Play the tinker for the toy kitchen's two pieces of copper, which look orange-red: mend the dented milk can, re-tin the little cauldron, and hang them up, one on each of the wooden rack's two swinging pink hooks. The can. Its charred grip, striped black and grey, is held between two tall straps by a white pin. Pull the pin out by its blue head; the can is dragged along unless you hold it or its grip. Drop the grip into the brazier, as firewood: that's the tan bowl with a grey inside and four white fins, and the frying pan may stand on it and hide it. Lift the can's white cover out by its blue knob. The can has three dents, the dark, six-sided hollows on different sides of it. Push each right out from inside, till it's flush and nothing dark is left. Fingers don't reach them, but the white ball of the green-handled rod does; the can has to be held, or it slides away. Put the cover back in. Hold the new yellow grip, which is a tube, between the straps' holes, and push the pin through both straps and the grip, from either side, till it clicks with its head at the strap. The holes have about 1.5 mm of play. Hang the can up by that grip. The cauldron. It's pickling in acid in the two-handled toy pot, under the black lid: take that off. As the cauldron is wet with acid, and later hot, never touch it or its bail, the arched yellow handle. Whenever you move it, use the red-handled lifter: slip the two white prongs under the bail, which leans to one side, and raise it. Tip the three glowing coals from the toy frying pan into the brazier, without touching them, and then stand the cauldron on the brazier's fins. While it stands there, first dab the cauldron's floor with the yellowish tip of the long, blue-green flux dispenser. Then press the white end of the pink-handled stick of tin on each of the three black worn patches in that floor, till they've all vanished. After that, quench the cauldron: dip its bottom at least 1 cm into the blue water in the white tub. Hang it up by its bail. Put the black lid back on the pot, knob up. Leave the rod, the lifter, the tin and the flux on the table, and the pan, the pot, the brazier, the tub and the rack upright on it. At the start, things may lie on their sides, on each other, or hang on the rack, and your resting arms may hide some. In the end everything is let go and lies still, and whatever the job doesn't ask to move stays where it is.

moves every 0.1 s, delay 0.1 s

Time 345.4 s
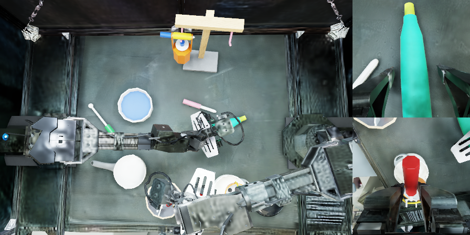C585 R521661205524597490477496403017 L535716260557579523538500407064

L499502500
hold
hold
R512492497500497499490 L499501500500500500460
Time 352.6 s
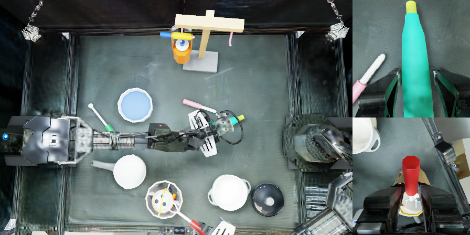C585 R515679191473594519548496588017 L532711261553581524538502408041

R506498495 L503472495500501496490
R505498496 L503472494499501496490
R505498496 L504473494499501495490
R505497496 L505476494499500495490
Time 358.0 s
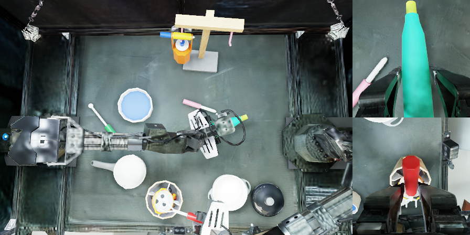C585 R511668201470595508516496599017 L532703260556579523538500408041

R500493501
R499497500
hold
hold
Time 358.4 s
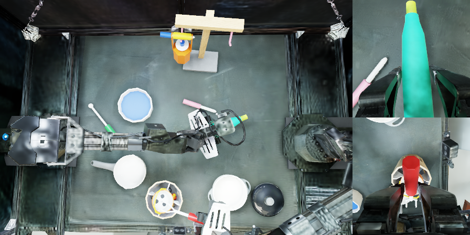C585 R511666201470595509516496599017 L532703260556579523538500408041

hold
hold
hold
hold
hold
hold
R500502500
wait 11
L492497502497494505490
L484493503494488509490
L479489502491485511490
L476485499489484512490
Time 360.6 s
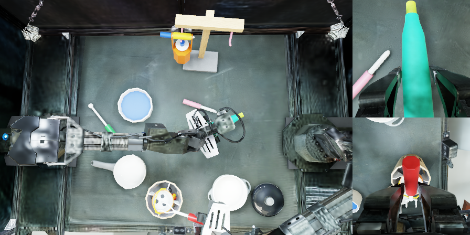C585 R511666201470595509516496599017 L529703260548584524546499411041

L474481496488485512490
L472480493487485513490
L470478488486487514490
L468477488486487515490
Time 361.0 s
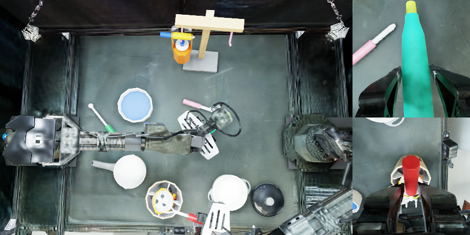C585 R511666201470595509516496599017 L519698256530594518561496421041

L467478485486489515490
L467478483486490515490
L478484489490494510490
L477486488490495510490
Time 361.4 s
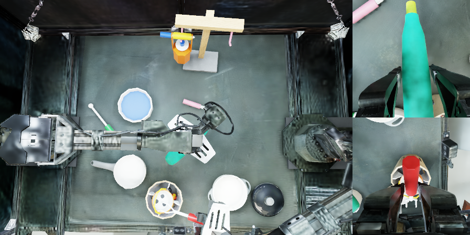C585 R511666201470595509516496599017 L508691248511599505571495429041

L473486485488494512490
L478487489490495510490
L477487487489496511490
L473486483487496513490
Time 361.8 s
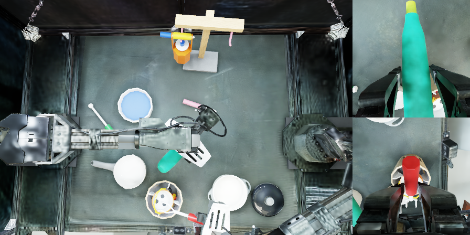C585 R511666201470595509516496599017 L500687241498600493574496433041

L478489488490497511490
L476488485490498512490
L472487480487497514490
L479490487490498511490
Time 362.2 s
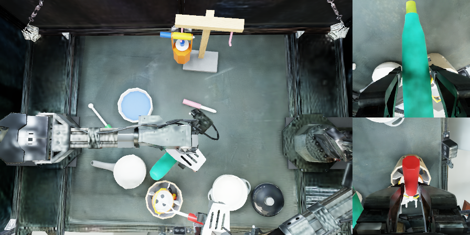C585 R511666201471595509516496599017 L492682234485597480576498435041

L478490487489498511490
L474489484487498514490
L479492488490498512490
L479492489490499512490
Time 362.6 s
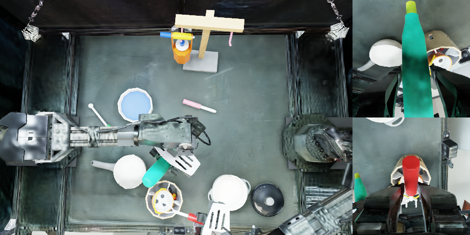C585 R511666201471595509516496599017 L485678228473590467577500436041

L478491489490499513490
L477491489490499513490
L484494494493499509490
L481490492490500512490
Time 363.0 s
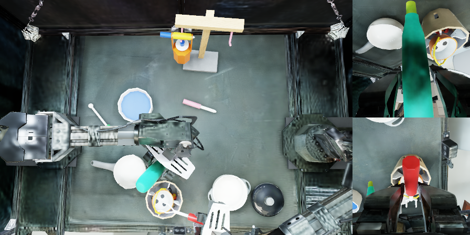C585 R511666201470595509516496599017 L479674223463583458577502436041

L475483487486501516490
L480487492489500513490
L489495497494499508490
L494501501498499505490
